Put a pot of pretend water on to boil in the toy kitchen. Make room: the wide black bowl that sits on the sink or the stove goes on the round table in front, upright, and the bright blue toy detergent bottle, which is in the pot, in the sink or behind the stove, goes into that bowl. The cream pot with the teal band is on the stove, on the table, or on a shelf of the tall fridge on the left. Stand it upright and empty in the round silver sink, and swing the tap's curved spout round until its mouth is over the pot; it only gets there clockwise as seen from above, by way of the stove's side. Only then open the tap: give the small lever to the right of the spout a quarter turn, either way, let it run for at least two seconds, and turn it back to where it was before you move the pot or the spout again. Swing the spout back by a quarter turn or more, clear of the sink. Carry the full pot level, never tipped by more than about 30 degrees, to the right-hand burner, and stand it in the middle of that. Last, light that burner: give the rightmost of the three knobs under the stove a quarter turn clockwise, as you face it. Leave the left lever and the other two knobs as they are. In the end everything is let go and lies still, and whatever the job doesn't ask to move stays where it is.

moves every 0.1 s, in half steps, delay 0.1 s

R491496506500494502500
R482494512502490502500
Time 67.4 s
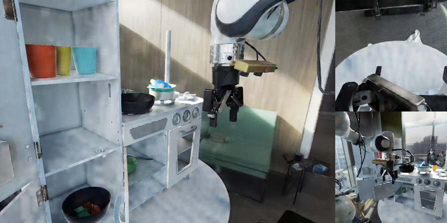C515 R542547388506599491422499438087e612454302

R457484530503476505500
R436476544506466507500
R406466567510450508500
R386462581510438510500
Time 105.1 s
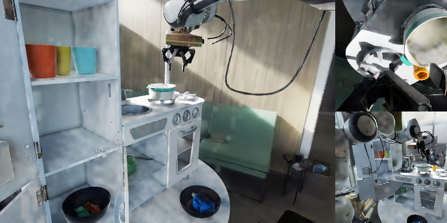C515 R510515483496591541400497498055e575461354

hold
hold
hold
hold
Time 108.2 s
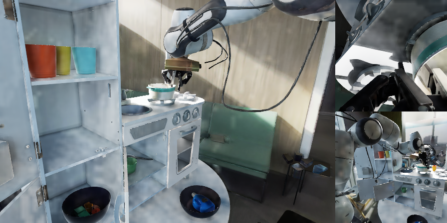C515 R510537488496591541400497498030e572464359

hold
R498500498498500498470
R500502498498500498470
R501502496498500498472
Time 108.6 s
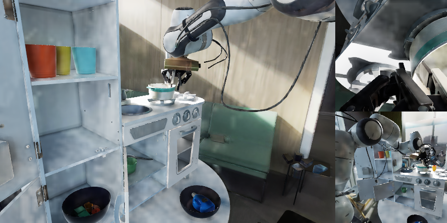C515 R509537489496591542400497497018e572465359

R503502495498500498482
R505500495498500498492
R505502495498500498494
R505502495498500498494
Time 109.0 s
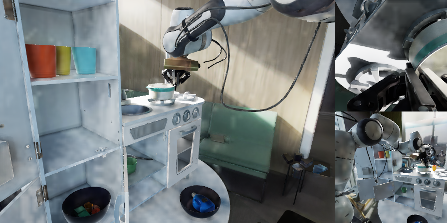C515 R509537489496591542400497497006e572465359

R503502495498500498494
R503502495
R503502497
R502502498
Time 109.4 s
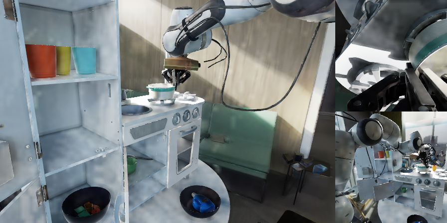C515 R509536489496591541400497498006e572465359

hold
R502492498
R502482498
R500460498
R498436500
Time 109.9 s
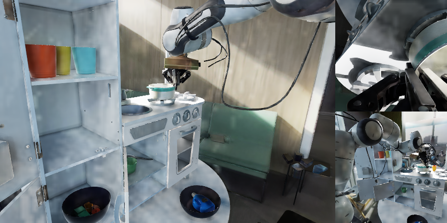C515 R510536488497592540400498498006e572465359

R496428501
R494430501
R494450499503496503494
R494468499503496503494
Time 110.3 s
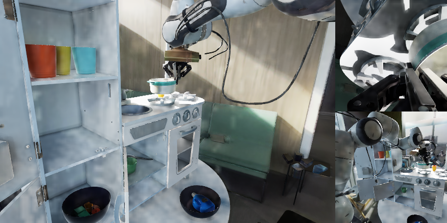C515 R510528488498592540400499499006e572464359

R494482499
R494486499
R494486499
R494486499
R494486499
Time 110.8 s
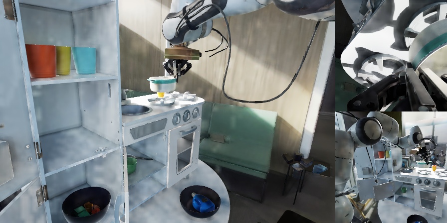C515 R510527488498591540400499498006e572464358

R494488499
R494492501
R494498501
R496502501
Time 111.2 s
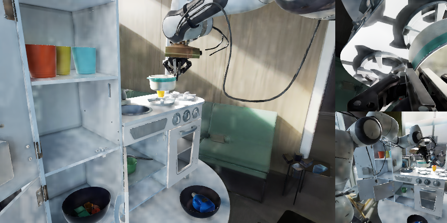C515 R510525488497591541400498497006e573464358

R497502503
R498502502
R498502502
R498502502
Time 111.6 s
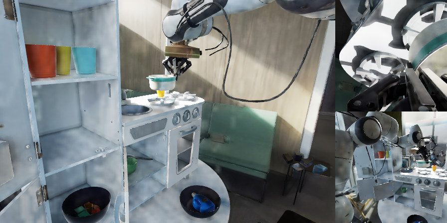C515 R509525488496591541400497497006e573464358

R500504502
R500504502
R500504502
R500504500
R500504500
hold
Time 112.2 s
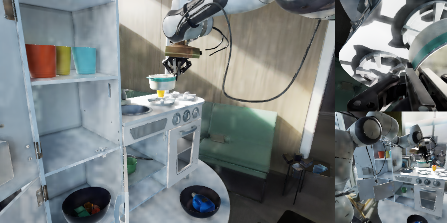C515 R509525488496591541400497497006e573464358

hold
hold
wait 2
R490496492500494500494
R480492484500490502494
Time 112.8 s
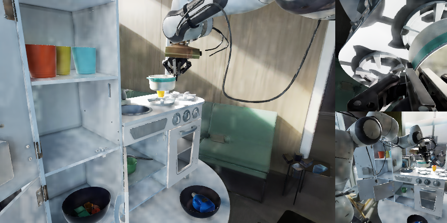C515 R509526488496591541400497497006e573464358

R454490465498476502494
R433490445499466504494
R407500420499452504494
R391508400499444504494
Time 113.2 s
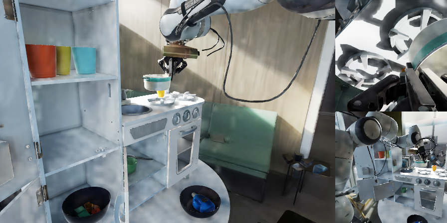C515 R499525484488591539402495481006e572463357

R389528393499444504494
R393544392499448504494
R415560408500460502494
R434568422500470500494
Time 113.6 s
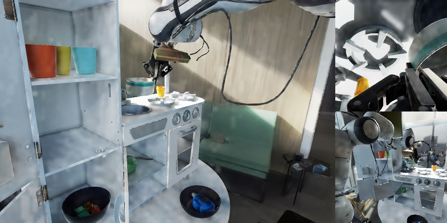C515 R483530471476591534410492458006e572462355

R464568444500480500494
R482568463500488500494
R498564480
R503562487
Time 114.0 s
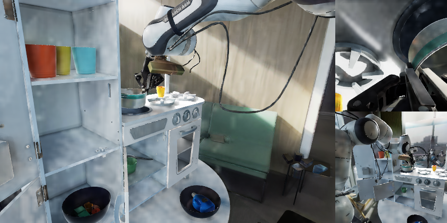C515 R476542463472591531415492448006e570462354

R504552491
R507542492
R505528495
R505516497
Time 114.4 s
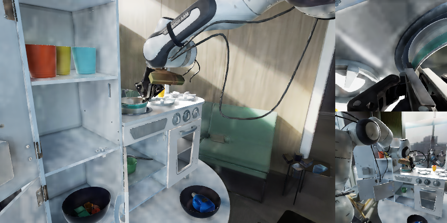C515 R477550462472591531415492448006e570463355

R503506497
hold
hold
hold
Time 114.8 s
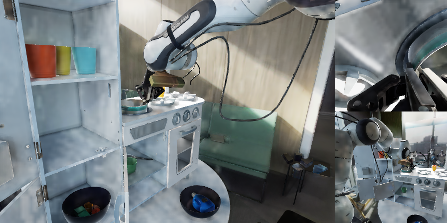C515 R477551462472591531415492448006e570463355

hold
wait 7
R502498498500500500524
R502498498500500500524
R502498498500500500523
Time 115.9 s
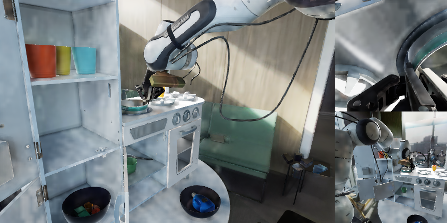C515 R477551462472591531415492448015e570463355

R502500498500500498515
R502502498500500498505
hold
hold
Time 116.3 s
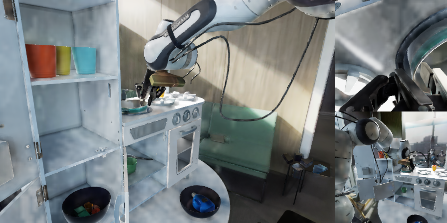C515 R477550462472591531415492448029e570463354

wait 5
R502494500
R503488497
R502474498500502500500
R500462498498502502500
R483442506498504509500
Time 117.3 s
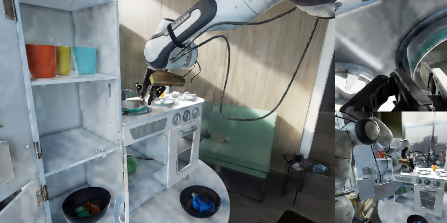C515 R477548462471590532415492447029e570462354

R468428513495506515500
R444412524491510526500
R424402535489514535500
R406394547483516546515
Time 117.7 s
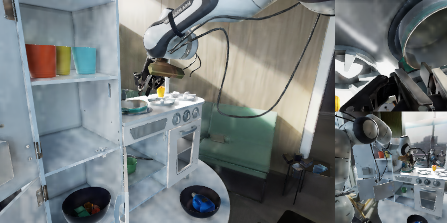C515 R474538463465588533414484451029e571462353

R392390558481518555515
R390396568478518558513
R391402574476518560500
R403418574477516554500
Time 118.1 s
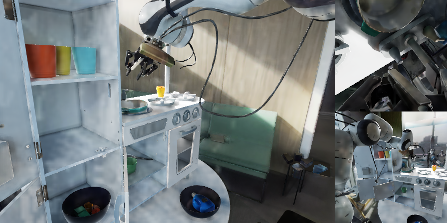C515 R460520468446578530418459460045e569464356

R413432570477512548500
R429454560481510537500
R441468551485506528500
R461484539488504519500
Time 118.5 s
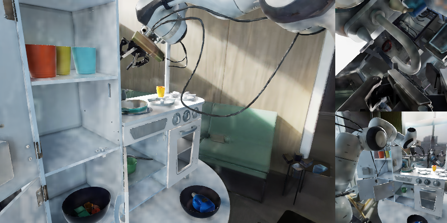C515 R450510475433568528426440469045e566470363

R474490530491502514500
R487494523492502510500
R492496518491502508500
R495496515493502508500
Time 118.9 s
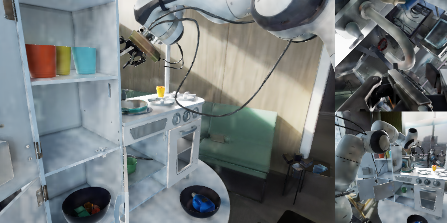C515 R446509478430566528428437470045e564473366

R495498513493502508500
R497500513495500505500
R498502511
R497500507
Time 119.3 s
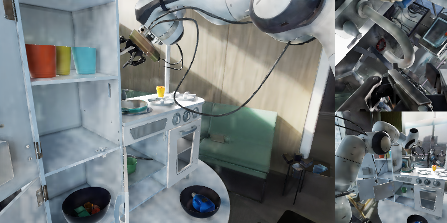C515 R446509479429565527430434472045e564474367

hold
R497498497
R499498496
hold
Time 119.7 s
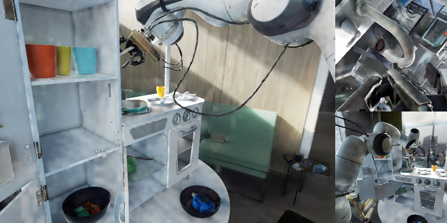C515 R445509480428564526431434472045e563475369

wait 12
R496506499
R490512502
R475524507
R462536514502498500500
R449548521504498499500
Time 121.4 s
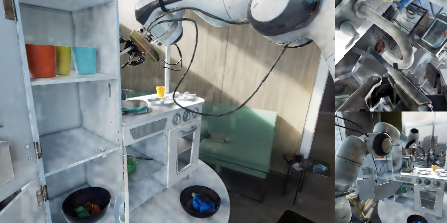C515 R444510479428565525431434472045e562477369

R439552529506498499500
R440550537508498498500
R443544541508500500500
R461534539504504501500
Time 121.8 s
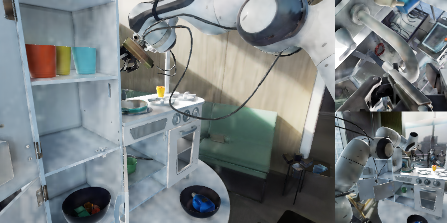C515 R438517479428565524430434470045e559481372

R477526538500506502500
R499516533487520507500
R514508528474530512500
R527504519461544517500
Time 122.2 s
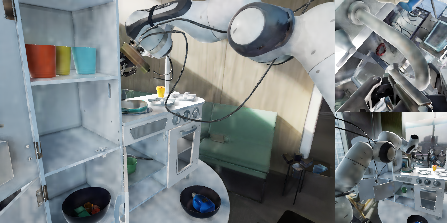C515 R436521483428565524430431479045e556485374

R535502511449552521500
R543500499443556522500
R548500488439558523500
R550498475439560521500
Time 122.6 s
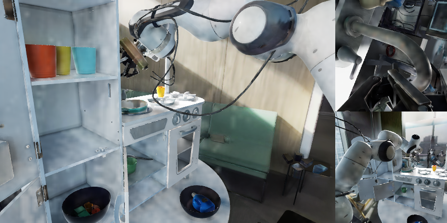C515 R441521484428565524438424517045e558483372

R548500465439560521500
R540500459439562521500
R535502454437562522500
R527502453437562522500
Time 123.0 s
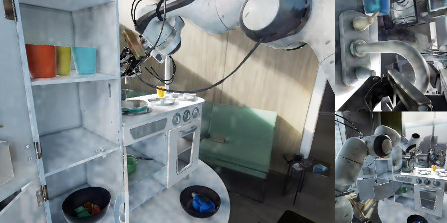C515 R446520480428565524454429553045e561477369

R521504455437562522500
R513504456437562522500
R508506460438562523500
R502506463438560523500
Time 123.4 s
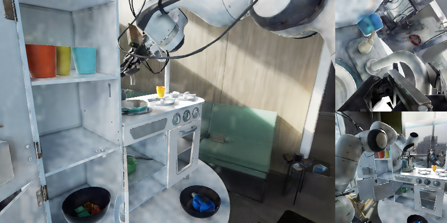C515 R448518474428565524486452586045e563471363

R499506467438560523500
R498504470438560523500
R494502473438562523500
R491500475438562523500
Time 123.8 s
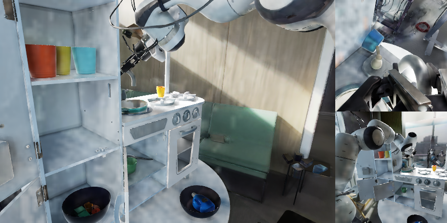C515 R448518470428565524517483597045e563469359

R487498476438560523500
R485498479439558523500
R484500481441556523500
R486500483453546518500
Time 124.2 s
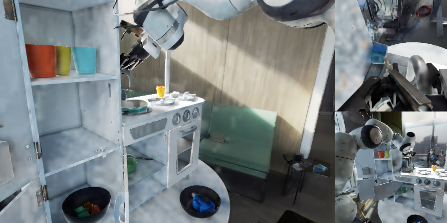C515 R447517467428565525545517588045e562468357

R486502484464536514500
R489502488479522508500
R492502491489514506500
R492502493495508503500
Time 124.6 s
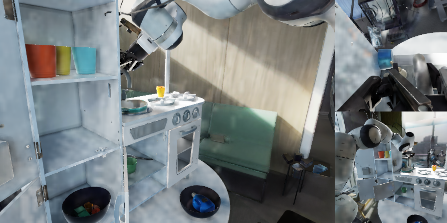C515 R446517466428565525555531577045e562467356

R493502495498504502500
R493502495
R493502495
R493502495
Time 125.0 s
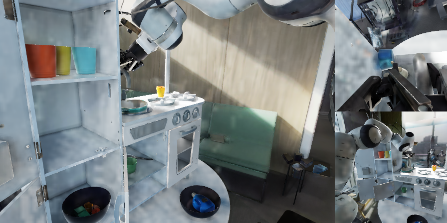C515 R446517465428565525556532576045e562467356

R495502497
hold
hold
hold
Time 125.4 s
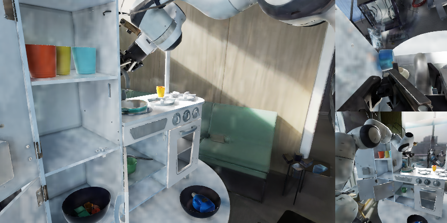C515 R445518465428565526556532576045e562467356

hold
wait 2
R504502507
R510504516
R512498516
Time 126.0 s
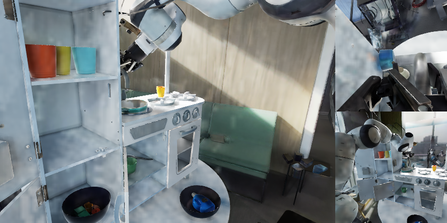C515 R445518465428565526557533576045e562467356

R514494517
R518478517
R520464516
R521442524502492500500
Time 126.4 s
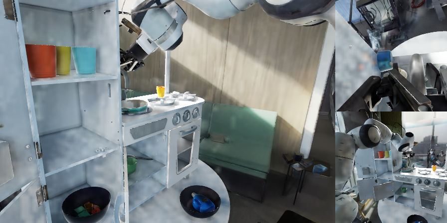C515 R447516467428564527557532575045e562467356

R521428532504486501500
R523434552511474502500
R525446568515464503500
R524484583522450506507
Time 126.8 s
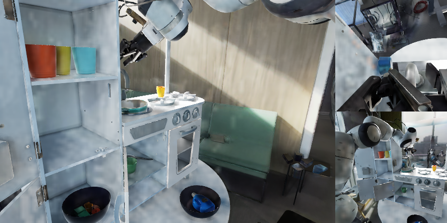C515 R451505470425562524551530581045e564468358

R518518596529442510507
R516570595532438514506
R517606590534436517500
R513630573535440519500
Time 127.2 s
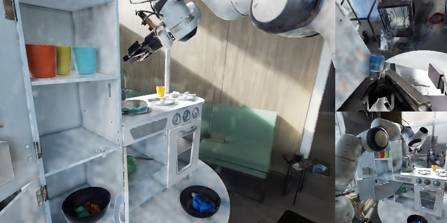C515 R455509479419557512528521594052e565473367

R512638557533446522500
R504620540527456521500
R500600527523462520500
R498566519518470517500
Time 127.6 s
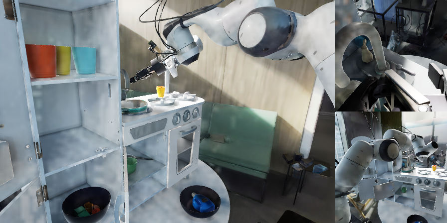C515 R457533486413549498501506600052e565486380

R497542517515478513500
R501516516508486510500
R503500516506490509500
R507494515502492508500
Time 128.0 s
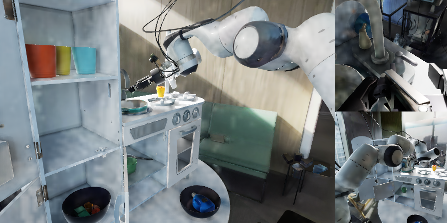C515 R456539486412547494494501600052e565491383

R509494514501494506500
R511496514501494506500
R513498514499494506500
R513500514499496504500
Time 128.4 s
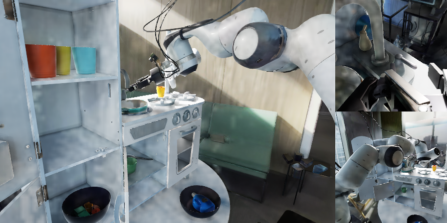C515 R456538486411545493492500600052e565492384

R508502510
R501502506
R496500499
R495500495
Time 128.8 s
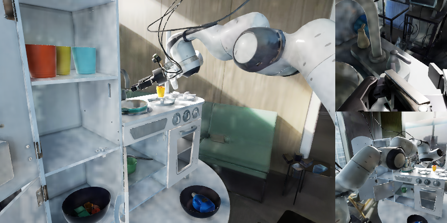C515 R457538488410543492491500600052e566494386

R497500497
hold
hold
R502504498
